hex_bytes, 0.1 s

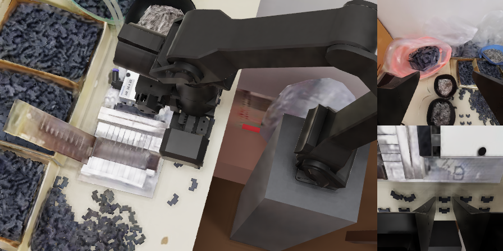R 10 744 249, 0 100 0, 27 0 96, 26. L -264 476 -151, -74 64 22, 27 -2 96, 86. Camera 756, -1 95 30, 100 1 0

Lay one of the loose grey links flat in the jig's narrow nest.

800800800800800800DCA800800800800800800000
